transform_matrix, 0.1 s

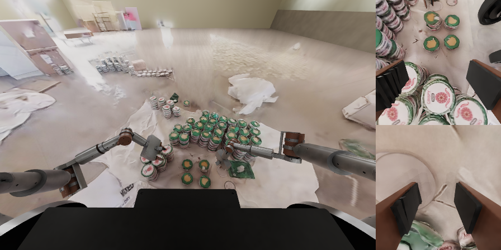R 515 -290 31, 0 0 -100, 94 34 0, 40. L 494 176 271, -5 -57 -82, -100 9 0, 72. Base. Camera 153 0 964, 67 0 -75, 0 -100 1
right matrix: -0.343 0.939 0.004 0.515 0.939 0.343 -0.003 -0.290 -0.004 0.003 -1.000 0.031; gripper: 0.040
left matrix: -0.071 -0.996 -0.052 0.494 -0.820 0.088 -0.565 0.176 0.568 0.002 -0.823 0.271; gripper: 0.072
base: 0.000 0.000 0.000

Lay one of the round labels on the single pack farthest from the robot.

right matrix: -0.343 0.939 0.004 0.515 0.939 0.343 -0.003 -0.289 -0.004 0.003 -1.000 0.022
left matrix: -0.072 -0.996 -0.052 0.494 -0.820 0.089 -0.565 0.176 0.568 0.002 -0.823 0.271
